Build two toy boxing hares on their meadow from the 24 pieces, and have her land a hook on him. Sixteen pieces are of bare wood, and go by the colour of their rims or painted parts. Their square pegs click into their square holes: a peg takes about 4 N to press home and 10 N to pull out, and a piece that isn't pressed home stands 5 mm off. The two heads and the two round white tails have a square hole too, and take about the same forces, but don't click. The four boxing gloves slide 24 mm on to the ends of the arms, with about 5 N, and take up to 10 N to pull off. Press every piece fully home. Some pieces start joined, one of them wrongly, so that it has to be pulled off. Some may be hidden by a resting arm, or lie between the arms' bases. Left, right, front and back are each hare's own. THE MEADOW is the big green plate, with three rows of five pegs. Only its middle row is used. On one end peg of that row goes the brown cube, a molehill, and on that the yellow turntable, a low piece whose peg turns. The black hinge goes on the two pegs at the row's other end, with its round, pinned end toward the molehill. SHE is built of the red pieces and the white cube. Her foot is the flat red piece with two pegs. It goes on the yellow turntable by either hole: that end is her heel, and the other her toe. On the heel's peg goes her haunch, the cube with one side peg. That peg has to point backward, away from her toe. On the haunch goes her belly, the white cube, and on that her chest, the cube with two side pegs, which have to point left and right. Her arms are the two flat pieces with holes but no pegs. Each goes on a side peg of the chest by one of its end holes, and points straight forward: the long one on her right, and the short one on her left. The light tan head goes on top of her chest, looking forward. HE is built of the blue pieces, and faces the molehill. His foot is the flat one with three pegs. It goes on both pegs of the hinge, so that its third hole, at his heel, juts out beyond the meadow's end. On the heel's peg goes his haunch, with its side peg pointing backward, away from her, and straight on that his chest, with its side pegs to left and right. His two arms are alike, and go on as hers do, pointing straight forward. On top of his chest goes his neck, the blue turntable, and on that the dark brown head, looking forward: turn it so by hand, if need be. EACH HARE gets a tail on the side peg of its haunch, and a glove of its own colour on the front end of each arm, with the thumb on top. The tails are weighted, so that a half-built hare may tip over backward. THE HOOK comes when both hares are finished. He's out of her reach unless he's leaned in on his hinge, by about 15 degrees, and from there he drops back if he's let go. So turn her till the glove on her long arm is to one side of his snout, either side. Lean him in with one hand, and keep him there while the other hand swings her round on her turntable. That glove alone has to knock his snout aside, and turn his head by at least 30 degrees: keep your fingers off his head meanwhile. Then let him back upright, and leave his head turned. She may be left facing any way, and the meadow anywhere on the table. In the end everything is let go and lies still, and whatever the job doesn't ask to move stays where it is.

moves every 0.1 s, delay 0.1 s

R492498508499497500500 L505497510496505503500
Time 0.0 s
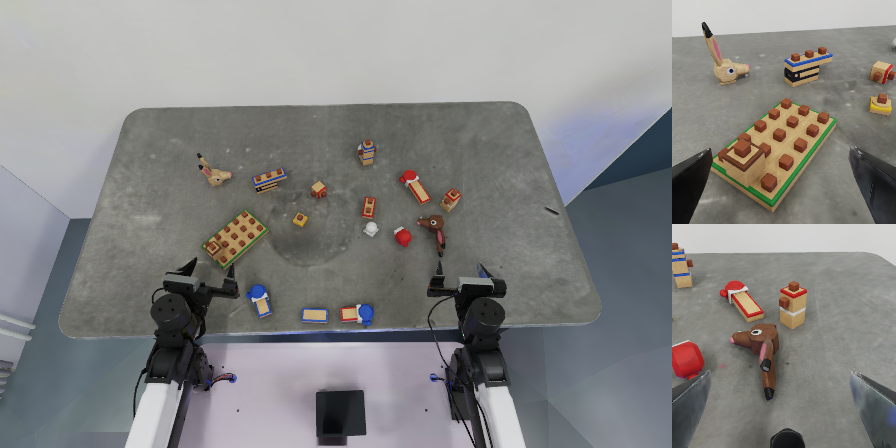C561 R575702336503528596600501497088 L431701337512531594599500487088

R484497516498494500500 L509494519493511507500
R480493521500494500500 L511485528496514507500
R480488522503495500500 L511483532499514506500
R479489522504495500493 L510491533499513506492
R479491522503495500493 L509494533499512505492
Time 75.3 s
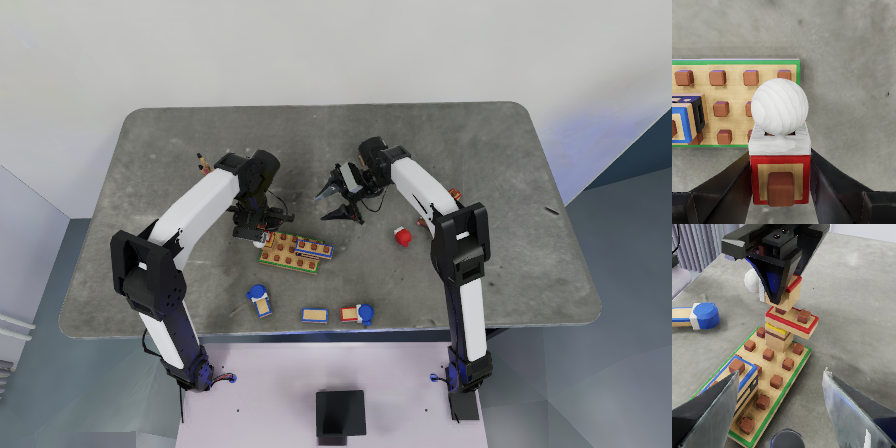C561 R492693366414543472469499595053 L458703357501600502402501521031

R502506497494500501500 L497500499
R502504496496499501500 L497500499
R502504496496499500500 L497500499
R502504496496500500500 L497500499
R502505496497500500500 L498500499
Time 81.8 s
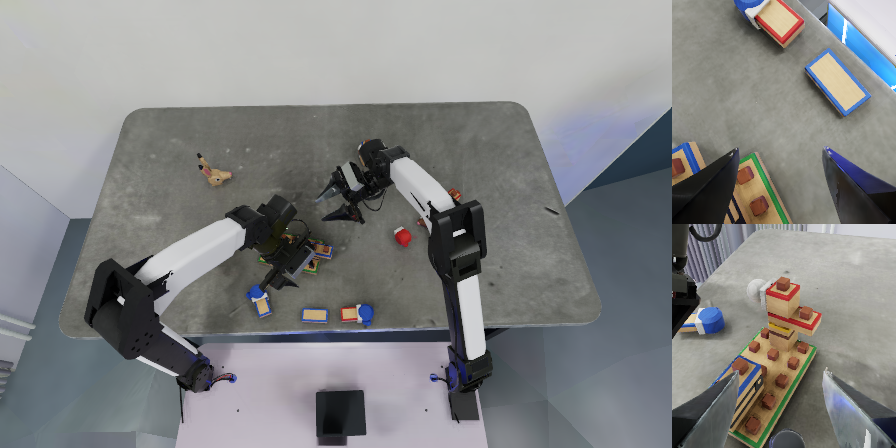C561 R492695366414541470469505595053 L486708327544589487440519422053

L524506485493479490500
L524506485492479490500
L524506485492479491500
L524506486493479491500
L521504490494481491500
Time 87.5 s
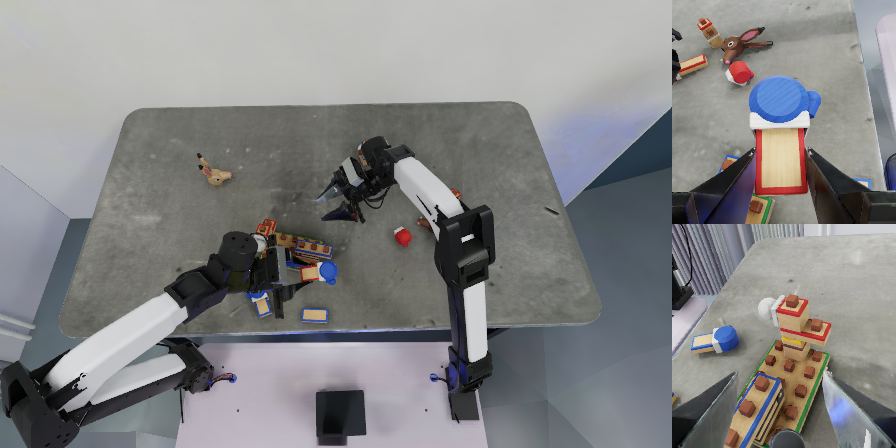C561 R492686362413540470476518595053 L489682322578555529513531406031

R500455478482511496500 L467461504519501497490
R500460480482510495500 L478474507517501498490
R500464481484509495500 L489485510515501499490
R501473485487508496500 L496492510511501499490
R501474485488508496500 L500494511510500499490
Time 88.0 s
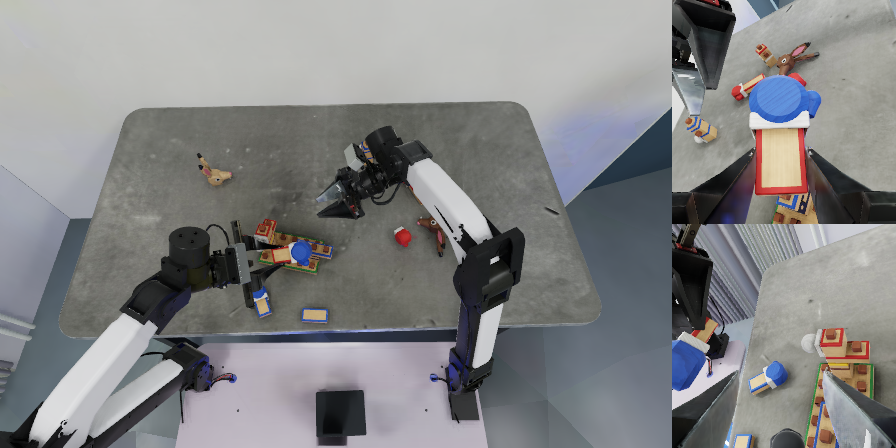C561 R493667352412538473491543590053 L477670327579544543516554417031

R501477484487509496500 L502496512509500499490
R500484488490507497500 L501497510506500499490
R500493490491506497500 L501498509506500499490
R500502489490507496500 L501499509506500499490
R500506489491506497500 L502500511507500499490
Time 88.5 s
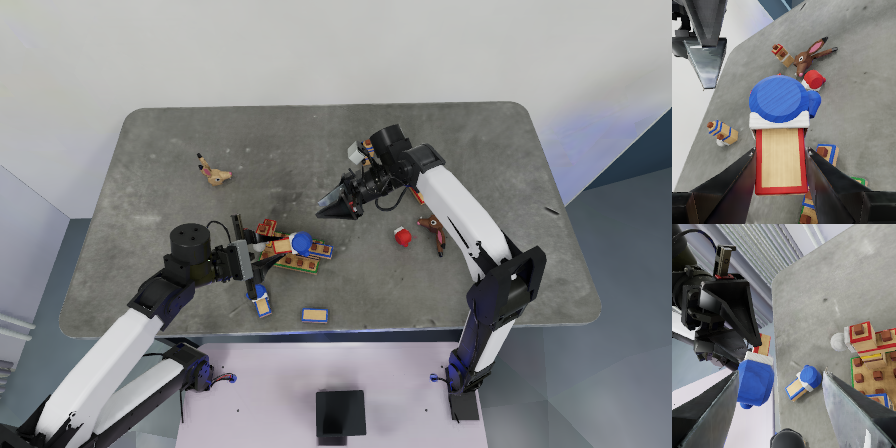C561 R493660345411538475504560580053 L477670332579539548516561423031

R499506493495505498500 L502499511507499499490
R499506495496504498500 L501498510507499499490
R499504496498504499500 L501497509506500499490
R500504497499503499500 L501498507505500499490
R500503498499503499500 L501498505504500499490
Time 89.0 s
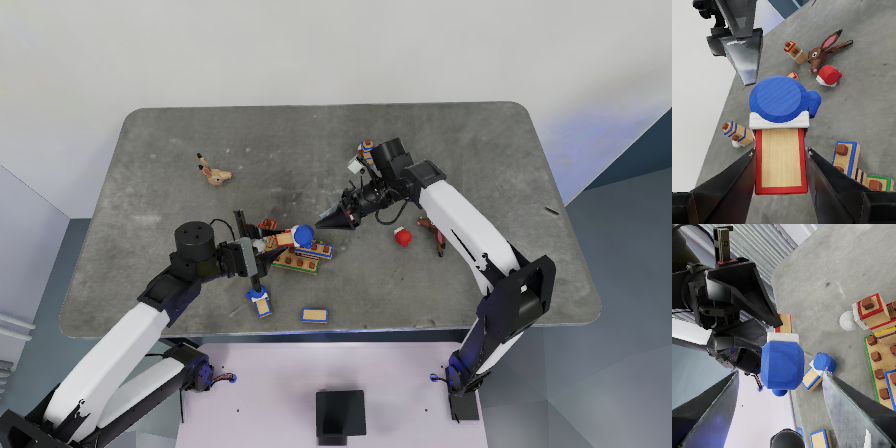C561 R493663341411539477511568572053 L478671337578536551517567428031

R500503497 L500498503503500499490
R500503497499503500500 L500497501
R499501498 L500497500
R499499501 L500497500
R499498501 L500497500
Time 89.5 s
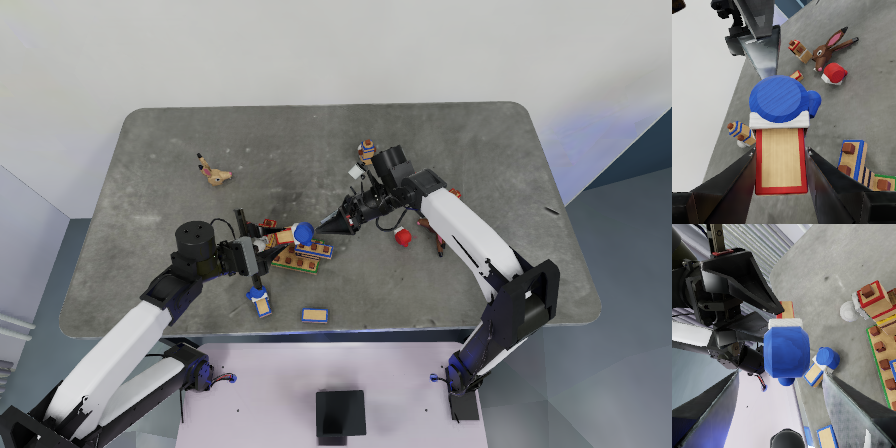C561 R493666340411539478514571569053 L478672338578535552517568429030

L500497500
R500498501 L500498500
R500498501
hold
hold
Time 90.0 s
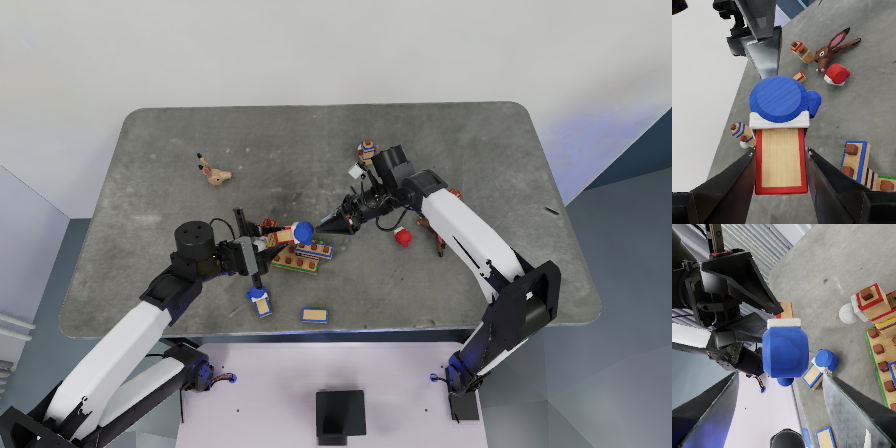C561 R493665340410539479514571570053 L478671338578534553518569430030

hold
hold
R492504499
R485507498501499499500
R483507498
R490505500
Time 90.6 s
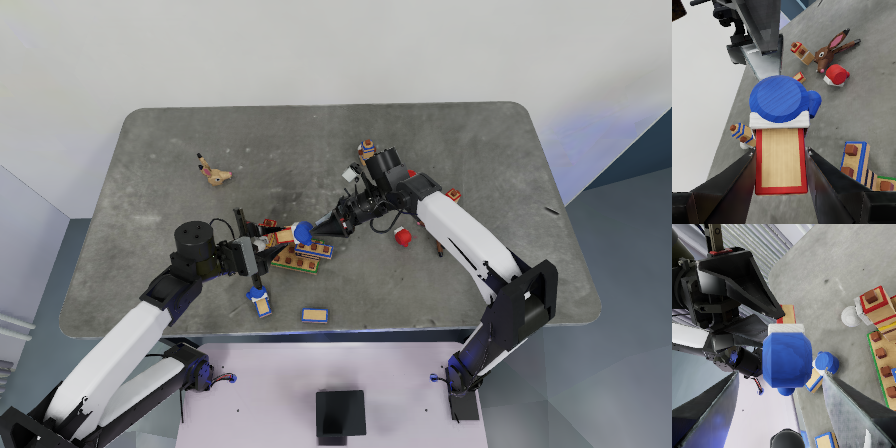C561 R490667339411540478514569571053 L478671338578533553518569430030

R492504501
R492505501
R491506500
R492505500499499500500
R494504500
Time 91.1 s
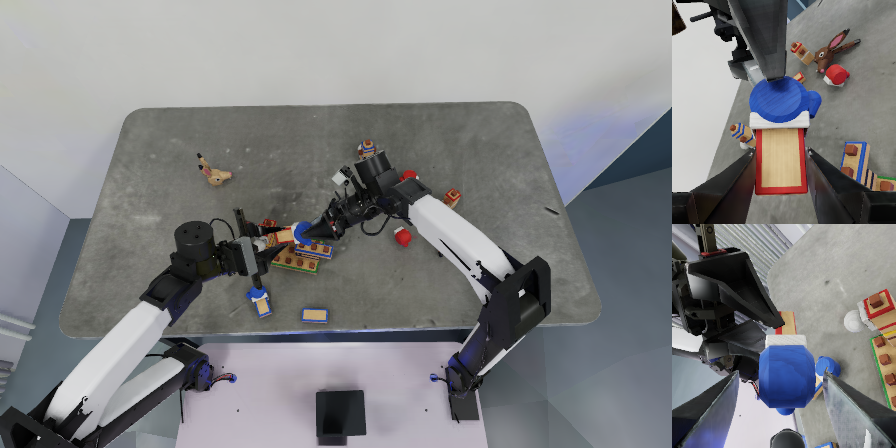C561 R486668338411540478514569571053 L478671338578533553518569430030

R495504500
R493502500
R495502501
R497503501500500499493
R499502501500500499493
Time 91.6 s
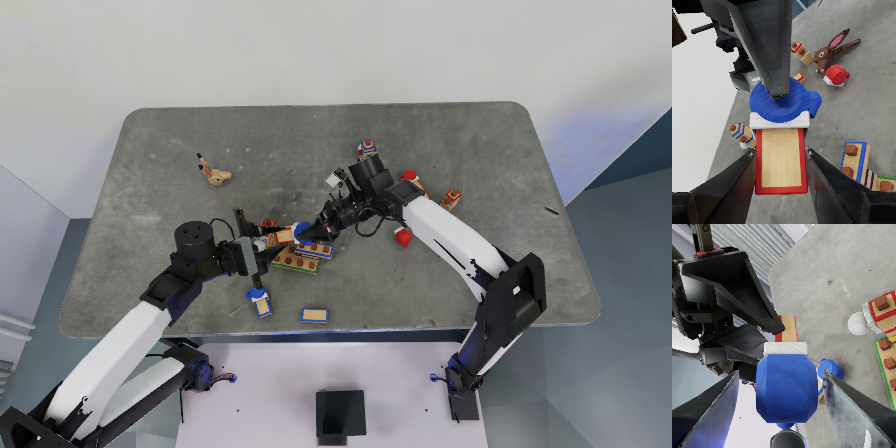C561 R483670338411540477513569571052 L478671338578533553518569430030

R499501501500500500460
R500500501500500500460
R500499500500500501467
R500499500500500501467
R500499500500500500467
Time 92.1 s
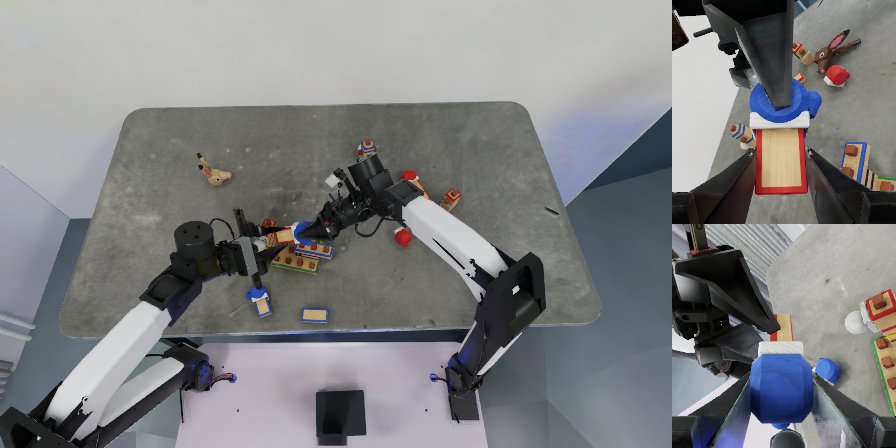C561 R483670338411540478514569571034 L478671338578533553518569430030

hold
hold
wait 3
R501499501 L499502500
R502499501 L497503501499499501490
R503499501 L494504501
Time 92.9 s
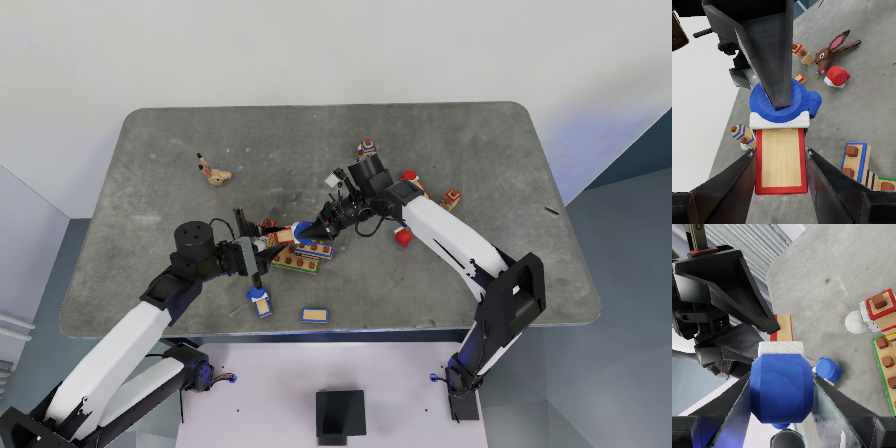C561 R483670338411541478514569571034 L478671338578533553518569430030

R505499502 L493506501498498502490
R506498503 L492508502498497502490
R507499504500502500490 L490510503498496503490
R505498503 L491509503498496503490
R504497502 L492509502497497502490
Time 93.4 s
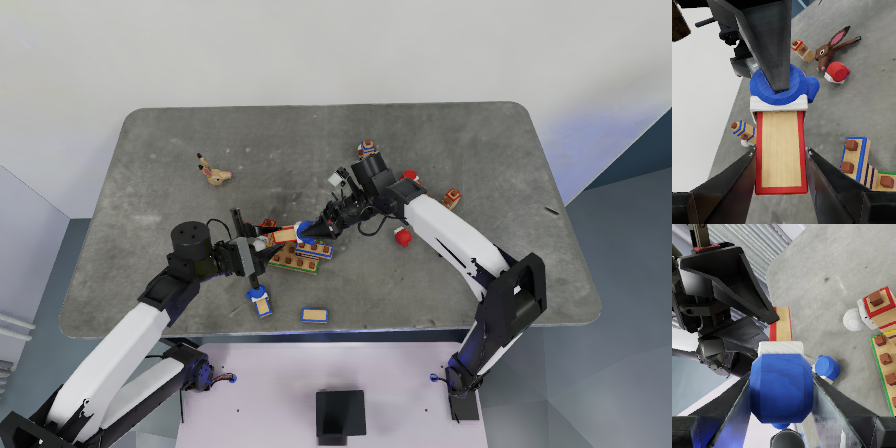C561 R485670339411541478514570570034 L476671338578533553518570430030

R504498501 L493510501497497502490
R504497500 L494509501497498502490
R504497499 L496504499499500501490
R505499498 L498497497501503499490
R506499497500499500490 L499493494502504497490
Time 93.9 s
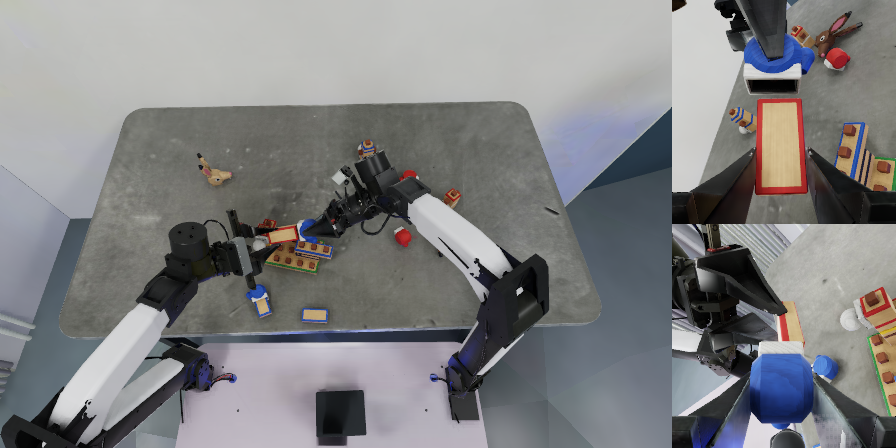C561 R487669339411540478514569571034 L473674339576536555519569430030

R505500497 L500495495501503498490
R503501498 L500498498
hold
hold
hold
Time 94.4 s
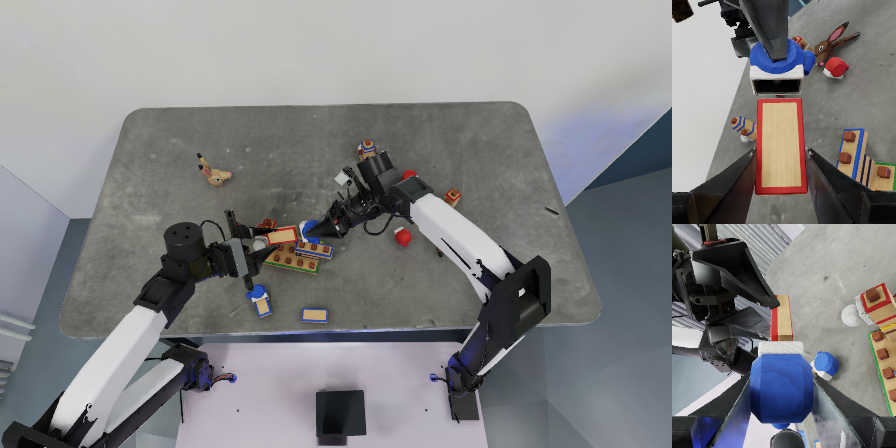C561 R488669339411540478514570571034 L473672338578533553518569430030

hold
hold
hold
R507510499505500498490
R514519497509500496490
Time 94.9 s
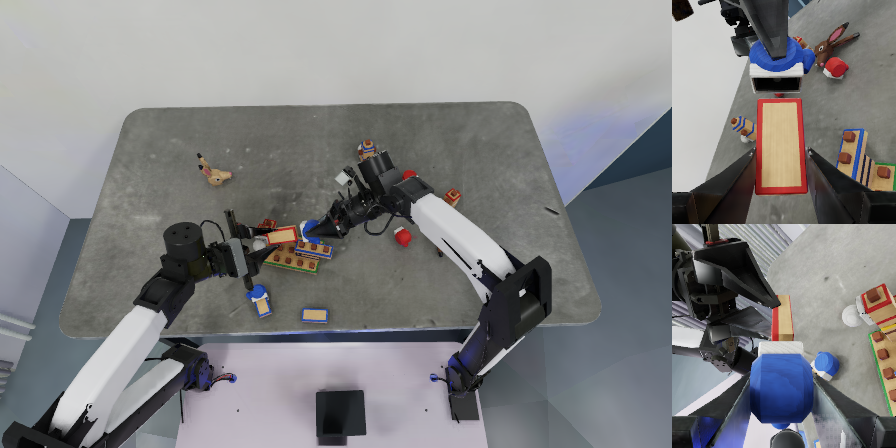C561 R488669338411540478513569571034 L473672338578533553518569430030

R518525498513501495490
R519526498514501494490
R519525499514501494490
R519525500514501494490
R519525500514501494490
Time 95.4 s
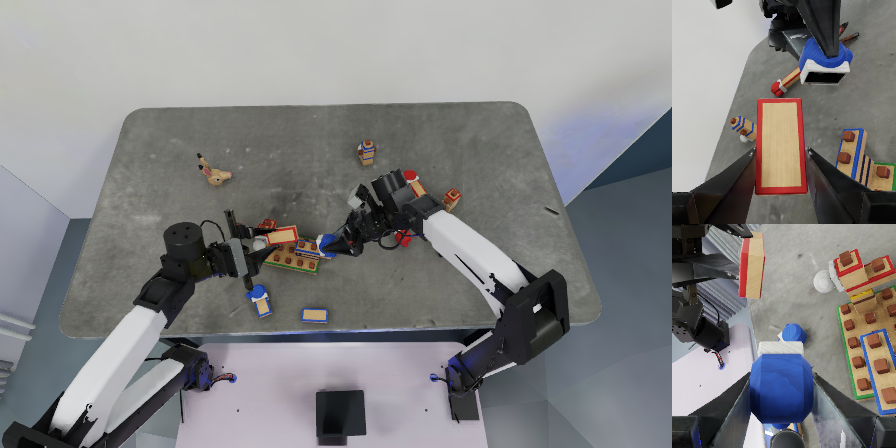C561 R497680335415550485519555581034 L473672338578533553518569430030

R519525499515501494490
R518525499515501494490
R518524500514501494490
R519524500514501493490
R519524500514501493490
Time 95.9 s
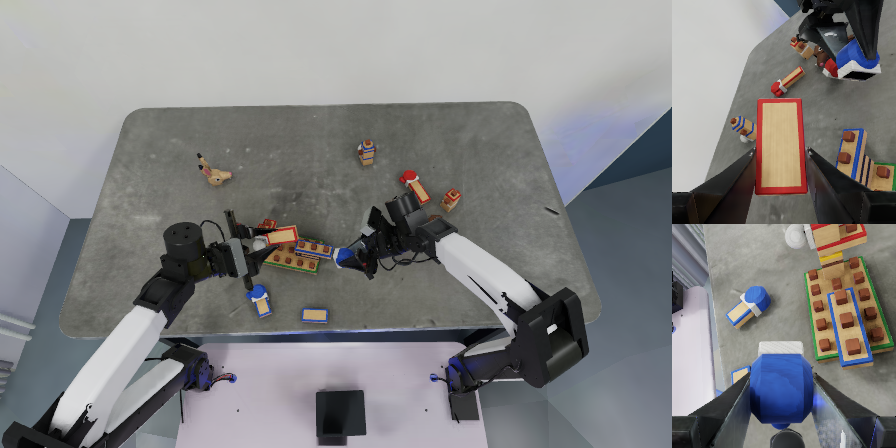C561 R506693333420560497523536591034 L473672338578533553518569430030

R519524500514501494490
R520524500514501494490
R520526500515501494490
R520529500515501494490
R519529501514501494490
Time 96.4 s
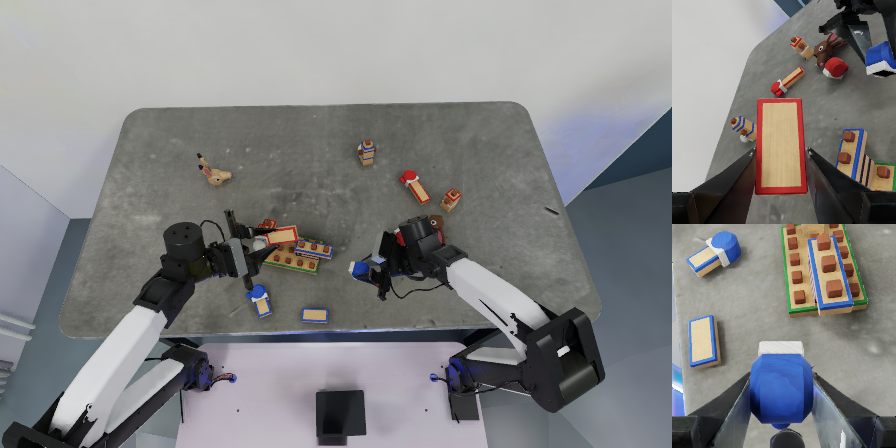C561 R516706330426566510526514595034 L473672338578533553518569430030

R513519503511501495490
R506514504507501497490
R503515504504501499490
R502518503
R501515503
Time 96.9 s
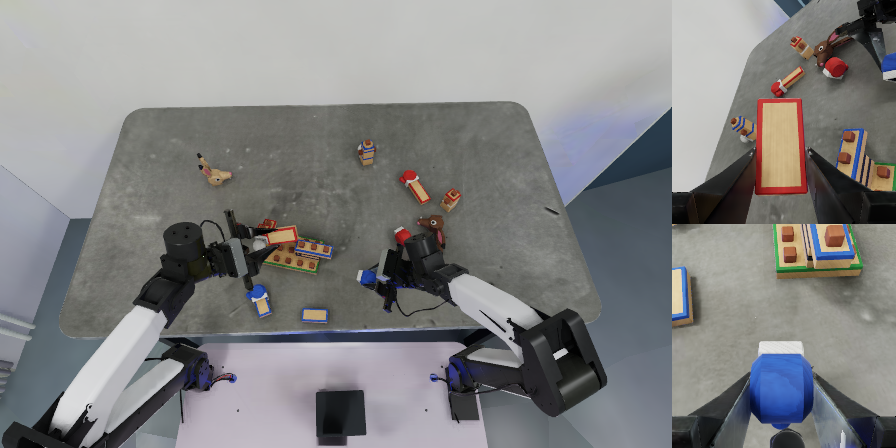C561 R521716329429569517526503596034 L473672338578533553518569430030

R500511504
R500509503
R500508503
R501508502
R501505502
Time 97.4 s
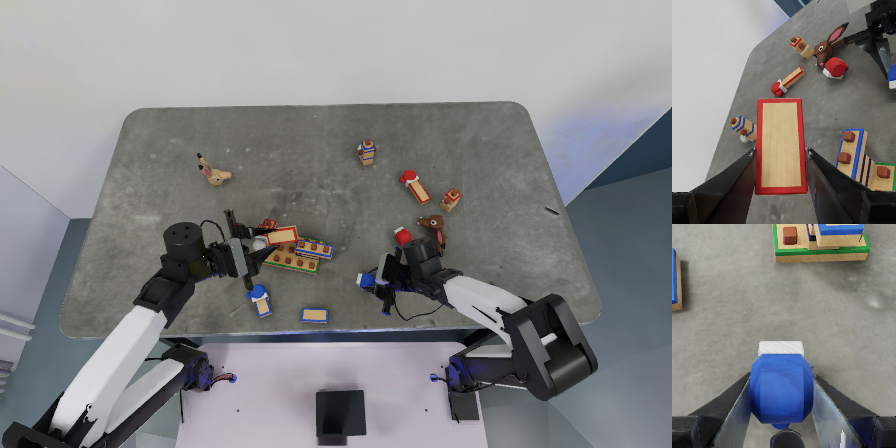C561 R521721330429568518527502596034 L473672338578533553518569430030

R500505502
R500506502
R500506501
R500503502
R501501502
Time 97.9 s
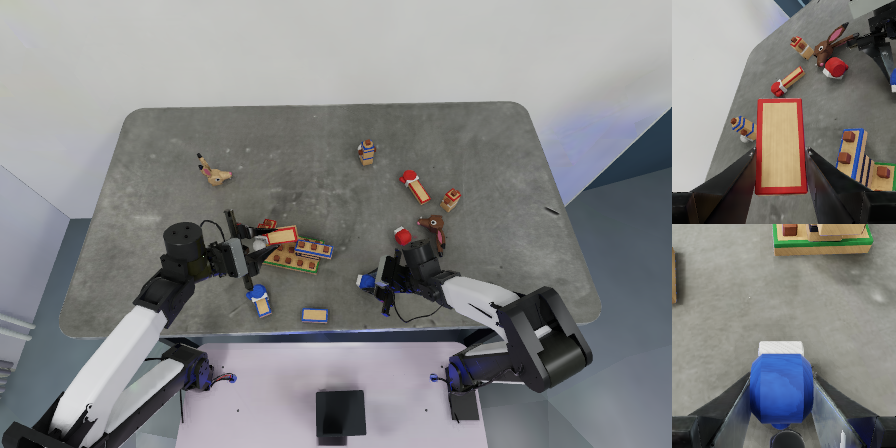C561 R521724330429568518527502596034 L473672338578533553518569430030

hold
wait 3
R500501500500501500523 L511502504504504498490
R500500500500500500523 L522505508509507495490
R500500500500500500519 L528506510512509493490
L529503510513509492490
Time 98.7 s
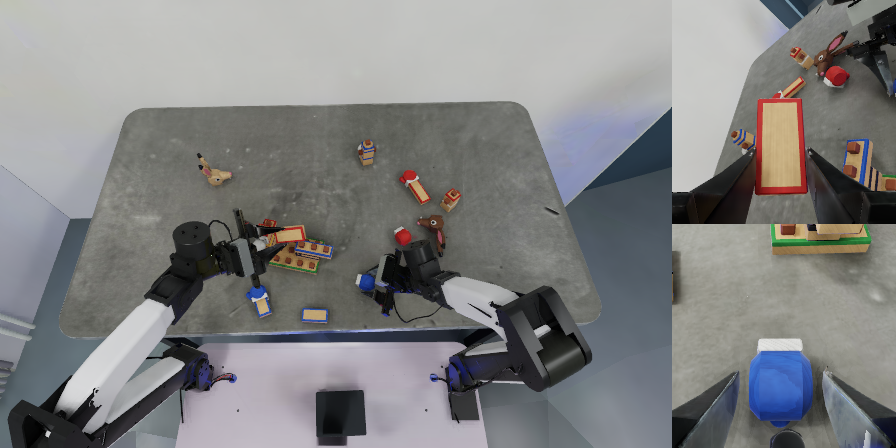C561 R521724330429568519527501596054 L478674340582528550516572433030

R505494498 L528500509514509492490
R511488496 L527501508513508492490
R517481493 L523500507512507493490
R521478490 L520500506511506494490
R524477493498499500500 L516500504508505495490
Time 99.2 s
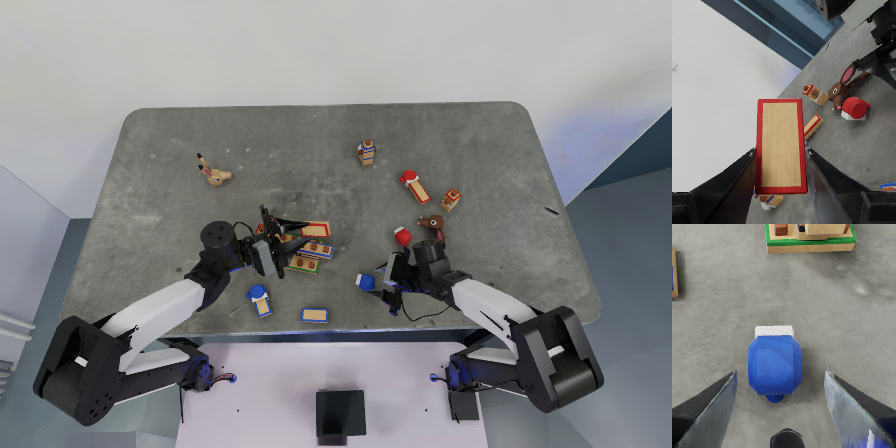C561 R526719329430568521529500596055 L491677344590510541515582445030

R525478495497501499500 L514501503507505496490
R520487506496507496500 L511500503506504496490
R515496515494511495500 L510500503505503497490
R514501524494515494500 L509500502504502497490
R514501527495517494500 L508501502504502497490
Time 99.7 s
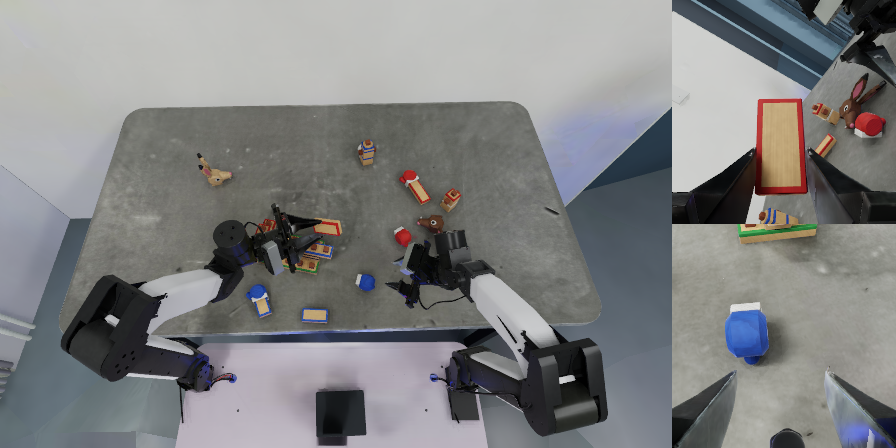C561 R536713333436573524539503592055 L497677346594502535516586452030

R515501528495518494500 L508502502504503497490
R515501529496519495500 L508502502504503498490
R515500527497518495500 L505502500
R514499526498517496500 L502501499
R513499524499516497500
